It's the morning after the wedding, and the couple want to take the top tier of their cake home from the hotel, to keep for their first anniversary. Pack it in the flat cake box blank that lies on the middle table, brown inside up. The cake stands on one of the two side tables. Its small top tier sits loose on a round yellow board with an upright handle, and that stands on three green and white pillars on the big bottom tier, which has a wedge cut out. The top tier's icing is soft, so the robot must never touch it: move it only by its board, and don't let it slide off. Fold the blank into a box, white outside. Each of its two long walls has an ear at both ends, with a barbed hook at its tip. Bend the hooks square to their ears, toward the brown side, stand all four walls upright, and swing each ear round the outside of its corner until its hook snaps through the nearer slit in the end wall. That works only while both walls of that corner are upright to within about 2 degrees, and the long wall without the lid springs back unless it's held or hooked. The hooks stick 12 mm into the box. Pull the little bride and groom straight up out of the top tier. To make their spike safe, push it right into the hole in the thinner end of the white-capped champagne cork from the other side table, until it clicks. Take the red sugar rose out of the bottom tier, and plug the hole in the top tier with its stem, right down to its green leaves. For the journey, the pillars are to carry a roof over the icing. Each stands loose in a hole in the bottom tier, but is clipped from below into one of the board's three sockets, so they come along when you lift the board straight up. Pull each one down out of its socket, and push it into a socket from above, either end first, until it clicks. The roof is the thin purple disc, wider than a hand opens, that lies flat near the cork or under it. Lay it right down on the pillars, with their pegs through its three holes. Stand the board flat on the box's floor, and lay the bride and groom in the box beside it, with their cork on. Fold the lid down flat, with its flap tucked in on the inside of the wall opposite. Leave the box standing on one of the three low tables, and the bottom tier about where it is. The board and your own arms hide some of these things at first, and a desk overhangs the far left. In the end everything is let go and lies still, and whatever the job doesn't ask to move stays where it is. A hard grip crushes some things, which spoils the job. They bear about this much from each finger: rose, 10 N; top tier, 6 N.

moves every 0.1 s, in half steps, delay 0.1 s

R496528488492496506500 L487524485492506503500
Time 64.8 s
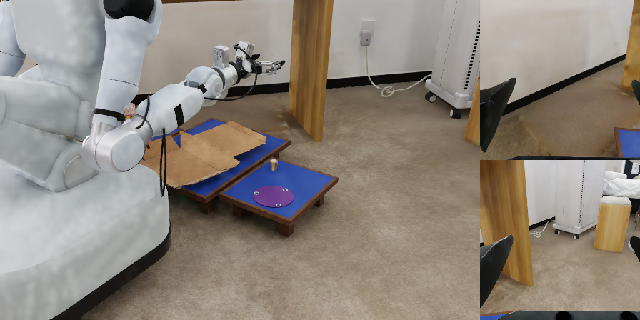C527 R531607636569498573573497431100e427627502 L397618720541504591591506458101e328627566

R495556476484490512500 L474546470486512508500
R495566469481490511500e541458427 L464554467484514509500e398456498
R496564466480490509500e550454425 L464550467484514509500e386450509
R491568470478488511500 L465554464484516512500
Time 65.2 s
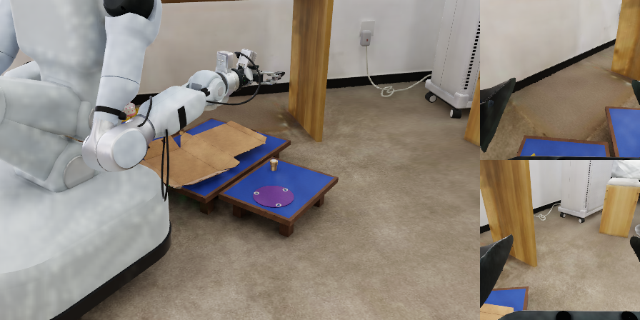C527 R529619631563512577578496437100e430622494 L392628714549515586586505450101e316621566

R495566469481490511500 L469554463484514509500
R495566469481490511500 L466554465484514509500e415442511
R496572466479488512500e524466461 L466558465483514510500e407436521
R496566466481490511500e525466465 L464556467484514512500
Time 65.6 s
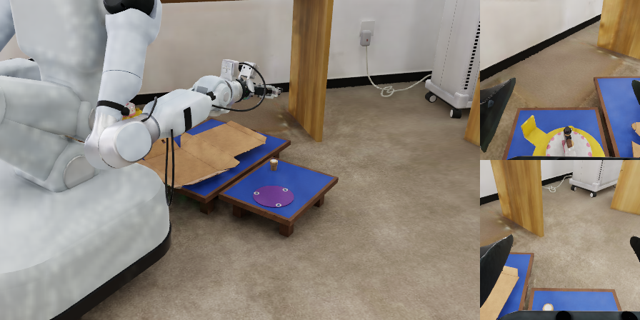C527 R527633626555527579583495444100e435615486 L386639707557528577580503440101e301611567

R497568465480490509500 L467556464484514509500
R494570467479490512500 L463558465484514509500
R496568466479490512500 L464556467484514509500e459458512
R496566466481490511500 L477532482490508507500e473472510
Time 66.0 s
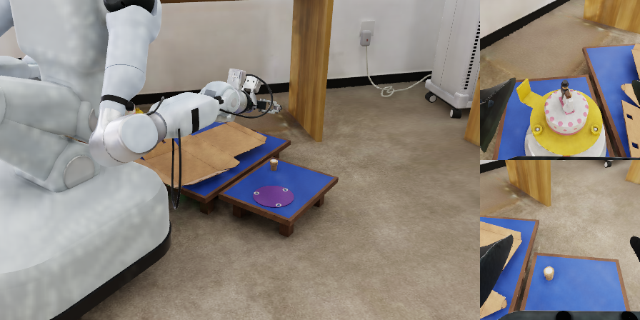C527 R525646620546542578587495451100e441610480 L380650700562540567573500432101e292603568

R496568466481490511500 L491512494
R495564469483490510500
R501540480489494508500
R500532483490496507500
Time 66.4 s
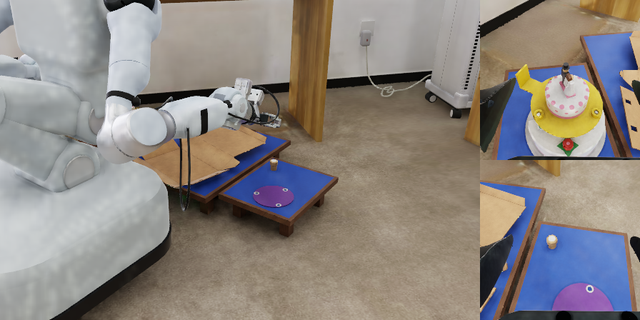C527 R524658614538554576590497457100e446606477 L379652699562542566573500431101e289600569

R498530484491494504500e529480489
R498532484491494504500e532478487
R497530485492496506500
R495524489493498505500
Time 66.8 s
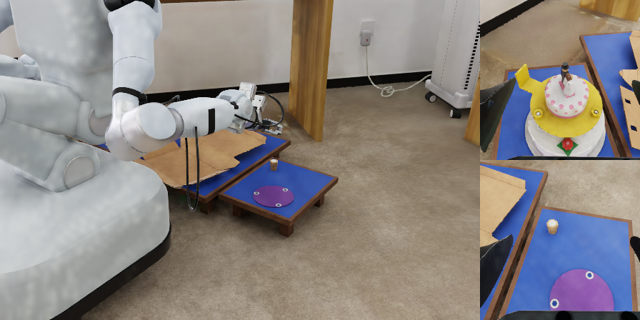C527 R524663612533559574592497460100e450603476 L379652699562542566573500431101e289600569

R496520491495498503500
R495518493495496503500e524484493
R497518492495496503500e529480492
R497518492494496502500
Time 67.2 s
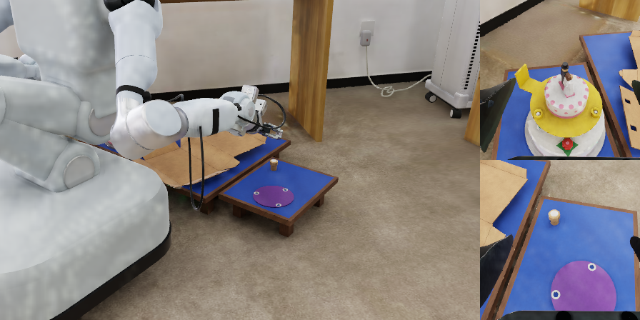C527 R523666610531562573593498462100e453602475 L379652699562542566573500431101e289600569

R497518492
R497510495
R498504497e508492497
R499502498e508492497
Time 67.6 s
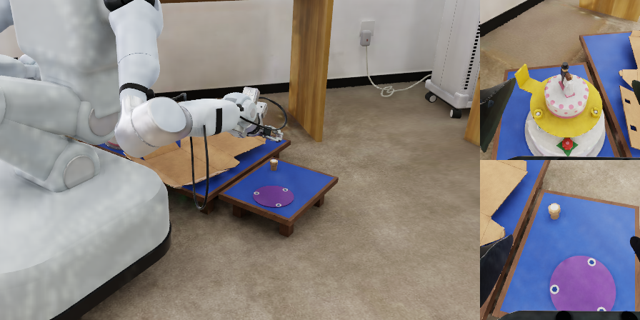C527 R523668610530563572593498463100e455600475 L379652699562542566573500431101e289600569

R497504500
R497504500
hold
hold
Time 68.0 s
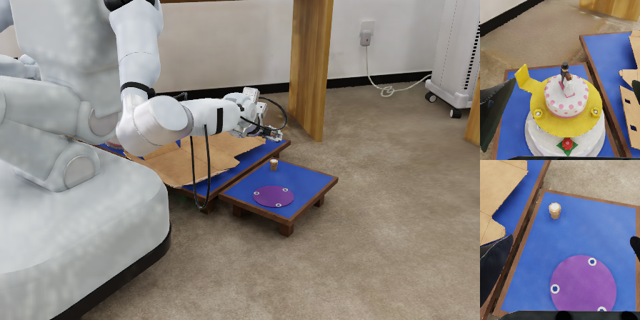C527 R523668610530563572593498463100e457601475 L379652699562542566573500431101e288600571

hold
R505524518506496498500 L502502506500510503500
R509544537513492498500 L503506510499522506500
R509552537512492499500 L496510515499522506500
R513552540510492497500 L496512515499522506500
R515554546514492495500 L499510516500524507500
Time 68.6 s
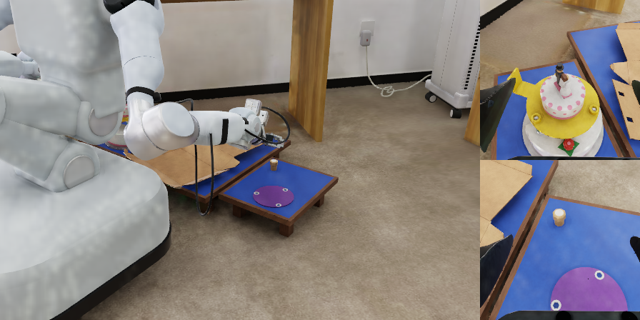C527 R525677617527556579595499469100e460606480 L380653699571545554560501420101e283598580

R513550540512492496500 L498508518500520507500
R510552539512492499500 L499508516499522506500
R515552546515492497500 L499510516499524506500
R514550541512492496500 L495510518500520507500
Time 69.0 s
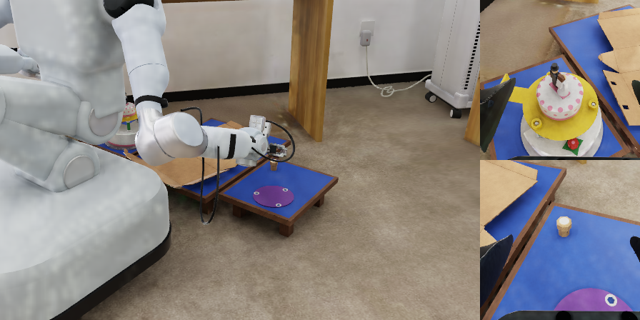C527 R527686626523546586597499475100e463614489 L381655701578548541545503411101e279597592

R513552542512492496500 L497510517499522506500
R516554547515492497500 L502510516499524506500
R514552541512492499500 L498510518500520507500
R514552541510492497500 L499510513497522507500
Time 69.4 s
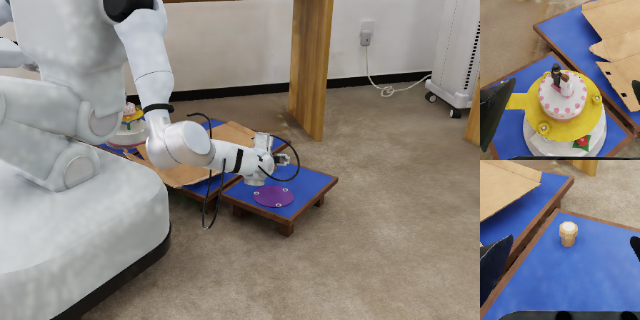C527 R529696634518537591598499481100e466622501 L381656703581552527530504405101e276594606

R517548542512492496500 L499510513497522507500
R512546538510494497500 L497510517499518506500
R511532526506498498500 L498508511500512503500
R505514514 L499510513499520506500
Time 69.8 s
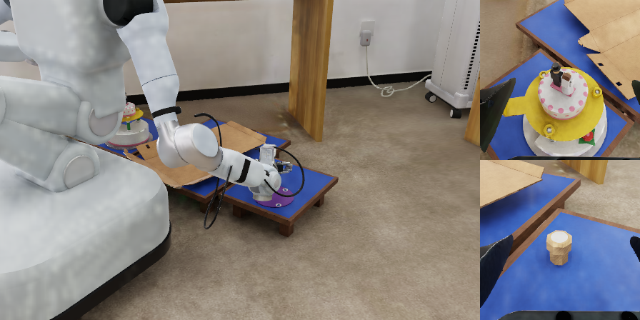C527 R531704641515530594599497485100e468627512 L382658705582555516516504401101e275591619

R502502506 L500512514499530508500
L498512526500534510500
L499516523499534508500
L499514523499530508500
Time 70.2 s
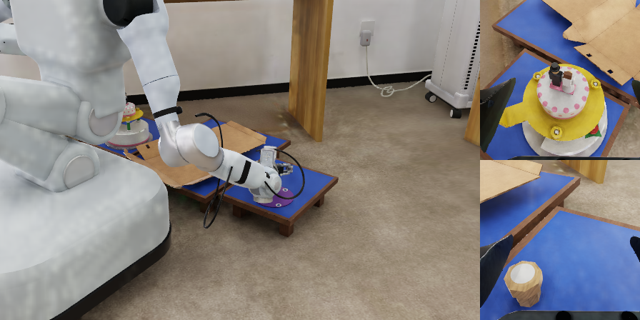C527 R531704641515530594599498485100e469628514 L383659706580559494491503400101e278588634

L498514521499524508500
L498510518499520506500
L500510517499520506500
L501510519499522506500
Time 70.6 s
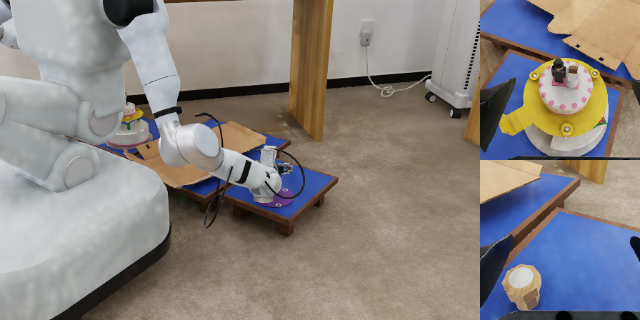C527 R531704641515530594599498485100e469628514 L382662708575563480473501404101e284588647

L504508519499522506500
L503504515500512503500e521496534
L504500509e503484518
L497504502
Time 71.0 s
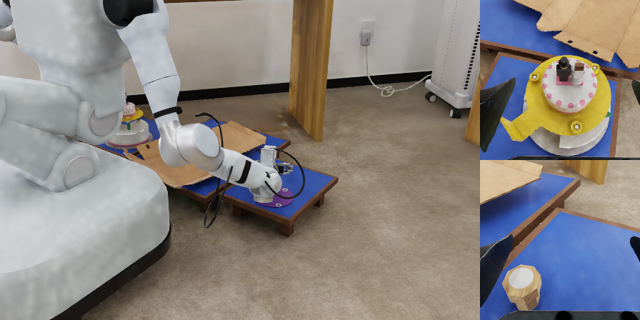C527 R531704641515530594599498485100e469628514 L382662710571565472464500407101e289590654

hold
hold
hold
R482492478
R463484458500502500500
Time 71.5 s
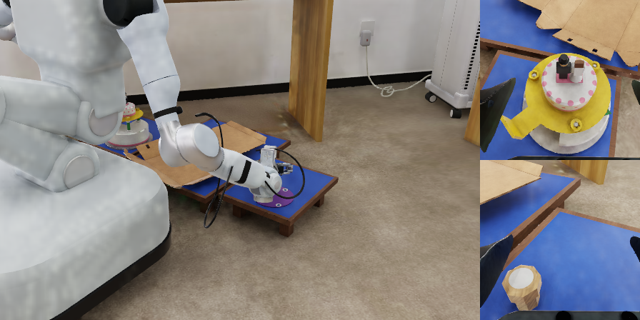C527 R530703641515530594599497485100e467628512 L382663710571565472464500407101e289590654

R459494446500508500500
R464504452501510502500
R466506463501510502500
R481502477
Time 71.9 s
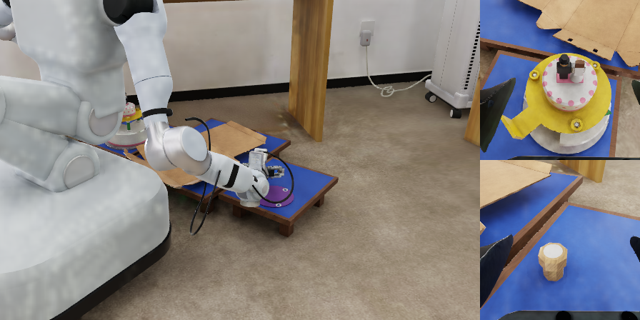C527 R523703632520530593598498479100e461626504 L382663710571565472464500407101e289590654

R485500482500504500500
R490500483500506500500
R486504480
R487502482500504500500
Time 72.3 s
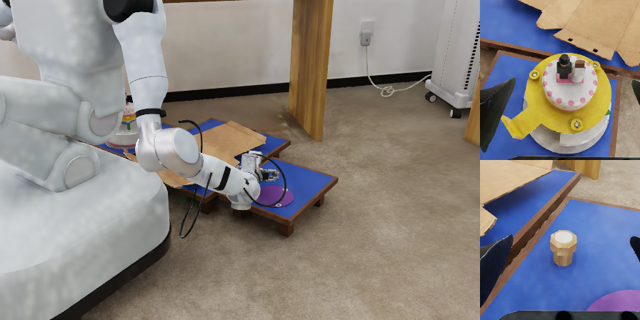C527 R519704629522530593597499477100e457625501 L382663710571565472464500407101e289590654

R493500483
R491500487502504499500
R492502486
R491502487500504500500
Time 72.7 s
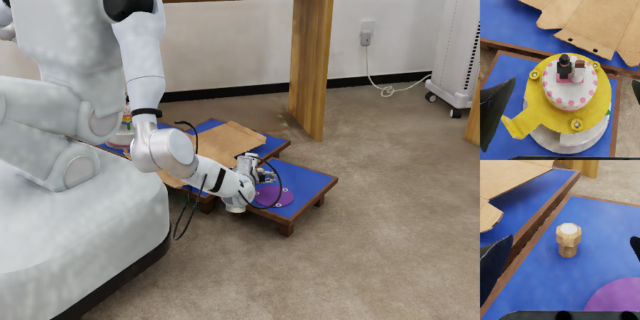C527 R518704627524529592597498475100e455624499 L382663710571565472464500407101e289590654

R497502490
R499500496
R502500496
R502500496
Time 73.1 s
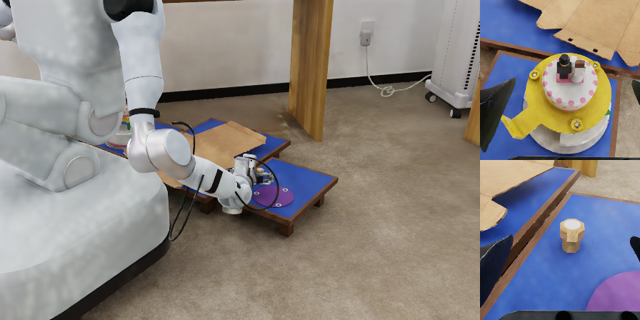C527 R517704625525530592597498474100e454624499 L382663710571565472464500407101e289590654

R502500496
hold
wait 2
R505508514500500500477 L509514496500500500479
R511516529500500500477 L520526491500500500479
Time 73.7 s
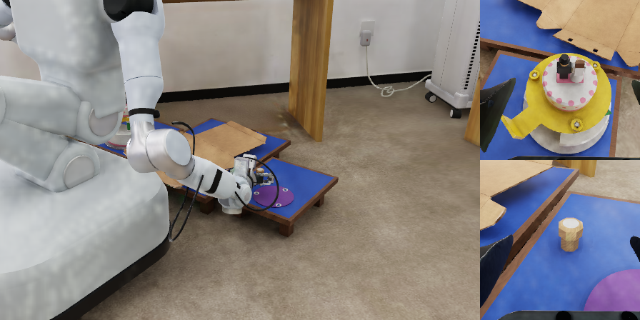C527 R518705625526530592596498474095e454625500 L383663710571565473464500407095e289590654

R512518541500500500461 L526532484500500500463e505504504
R513518542500498500473 L526530484500500500475e503498505
R510516539500498500477 L524526485500500500478
R509514537500500500490 L527524486500500500490
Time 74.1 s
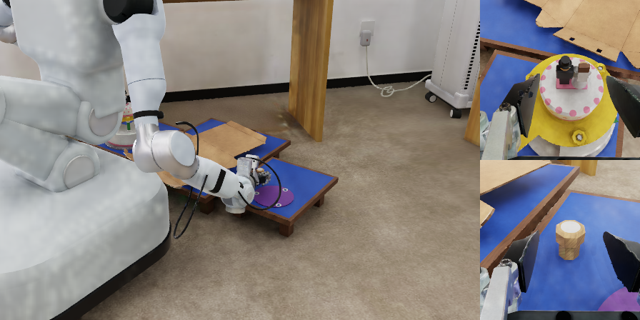C527 R520708633526530592596498474054e456628506 L388669708571565473465500406058e290591655

R503508525500500500479 L517514490500502500477
R500504510500500500483 L508504494500502500481
R501502502500500500488 L502500499500500500488
hold
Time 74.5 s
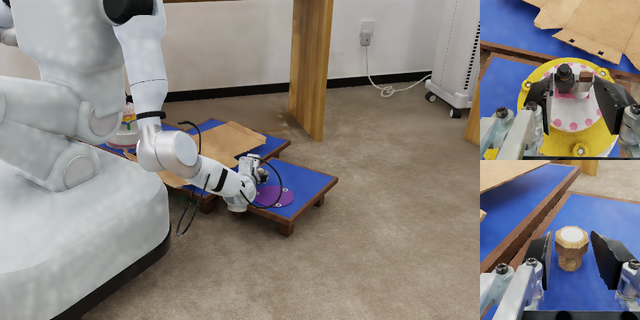C527 R521709635526530592596498474034e457629509 L390671707571565473464501407036e291593655

hold
hold
hold
R498500501500500500484 L499500498498500501482
R498500501500500500484 L499500498500500500482
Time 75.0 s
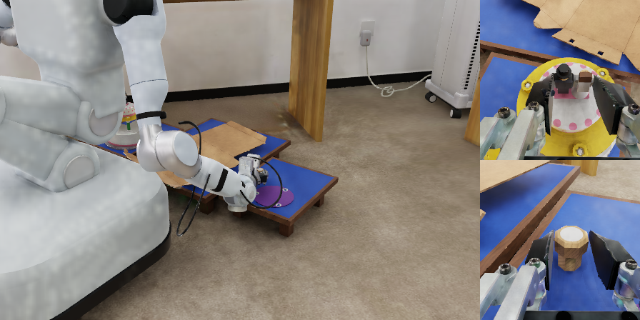C527 R521709636526530592596498474028e457629509 L390671707571565473465500407033e291593655

R500500500500500500489 L500500500500500500485
R500500500500500500490 L500500500500500500485
R500500500500500500490 L500500500500500500485
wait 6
R500462500 L500476500
R500426500 L500450500
R500410503503500505490 L504440499499500498490e483454510
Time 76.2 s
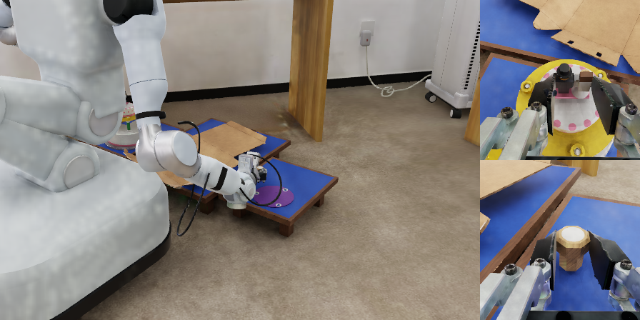C527 R520703636526530592596498474028e456628506 L390667707571565473465500406033e290590655

R496418505506500508490 L509448496496498498490e485460510
R488436511509502516490 L527472490485492496490
R484452516512504524490 L544488486477486492490
R479466522514504527490 L553500482470482489490
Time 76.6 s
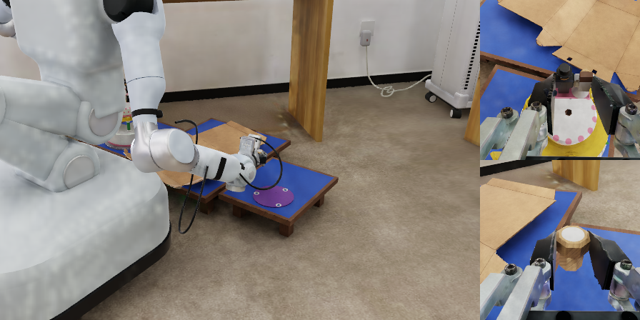C527 R519690639524528593595511472028e455625501 L395659705575559471470492405033e289588656

R478472525516506530490 L553504485470480489490
R478474525516506533490 L557506487470480489490
R480472527516506533490 L556506485470482489490e519530499
R482470527516506530490 L556506485470482489490e518528497
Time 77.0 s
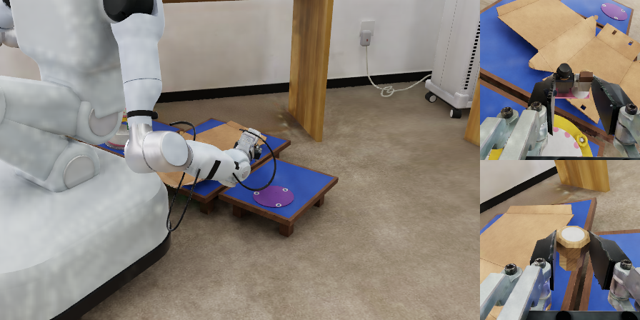C527 R514684644522522595589536471028e450627502 L407659702584546470482472406033e293596655

R481472528518506532490 L553508485470482492490
R481472528516506533490 L554506484469480490490
R481472528516506533490 L554506484470480489490
R481470528518506532490 L553508482470482489490
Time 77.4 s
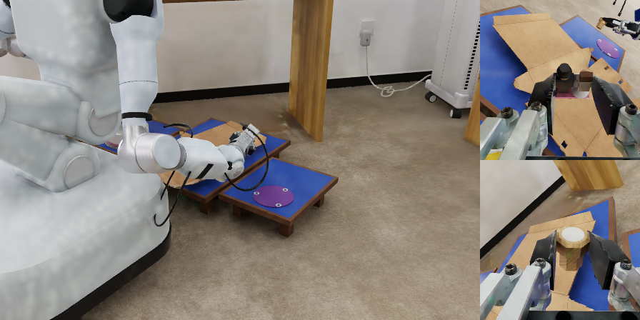C527 R510679649521517596576559473028e445629506 L418660700590534474492453412033e297603652

R480470527518506532490 L554506484469482490490
R481470525518506532490 L553506485469480490490
R482470527518506532490e491504509 L553504485470480489490
R481472528518506532490e497502507 L555504481470482489490
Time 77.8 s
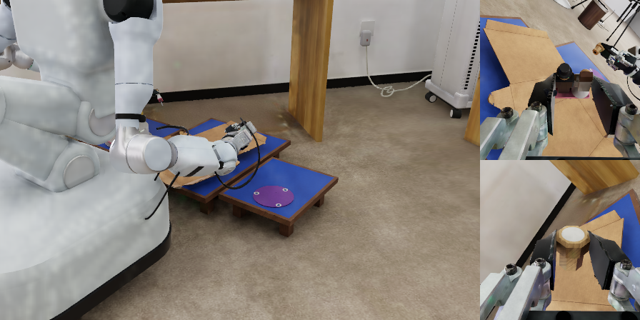C527 R506673654523510597558579478028e440631509 L429661697596521481499435424033e302612647

R475474530515504531490 L556504482470482489490
R474476528515504531490 L554504484470480489490
R476472529518506532490 L553504482469480488490
R476474529516506533490e499502506 L555504481469482488490
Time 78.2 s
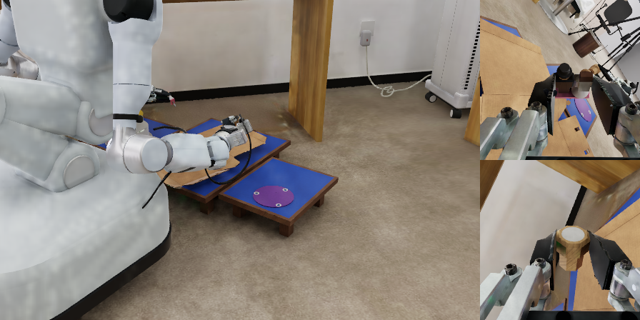C527 R502668660525504597538592486028e438632511 L440661694599510491502420440033e307620639

R475474530516506533490e510502503 L556504482469482490490
R463480534514502527490 L554502484469482490490
R457484536514504527490 L553502482470482489490
R449490539515504528490e488506518 L555504481470480489490
